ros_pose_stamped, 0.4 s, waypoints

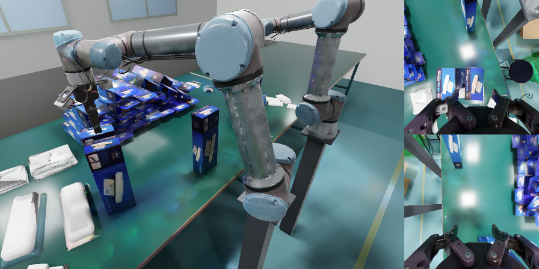R 539 -314 418, 4 0 -100, 100 -3 4, 87. L 555 626 436, -1 0 -100, -95 33 0, 87. Camera -199 900 874, 55 -63 -56, -75 -66 0
right_pose: {position: {x: 0.5385, y: -0.3137, z: 0.4185}, orientation: {x: 0.718, y: 0.696, z: 0.014, w: 0.012}}
right_gripper: {position: 0.0870}
left_pose: {position: {x: 0.5550, y: 0.6259, z: 0.4357}, orientation: {x: 0.580, y: -0.814, z: 0.000, w: 0.003}}
left_gripper: {position: 0.0868}

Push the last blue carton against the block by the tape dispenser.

right_pose: {position: {x: 0.4908, y: -0.1138, z: 0.4133}, orientation: {x: 0.711, y: 0.703, z: 0.009, w: 0.011}}
right_gripper: {position: 0.0876}
left_gripper: {position: 0.0872}
